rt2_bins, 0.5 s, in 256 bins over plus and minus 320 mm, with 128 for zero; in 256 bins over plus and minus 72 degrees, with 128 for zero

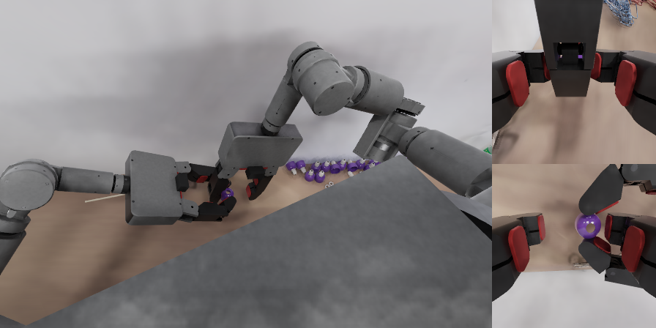R 433 -120 121, 5 34 -94, 16 93 35, 106. L 433 -109 134, -13 -77 -62, -98 19 -3, 16. Base. Head -25 55. Camera 126 -28 778, 50 -22 -84, -42 -91 -1

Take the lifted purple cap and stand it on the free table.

0 128 125 136 128 128 127 0 128 128 128 128 128 128 238 128 128 128 128 128
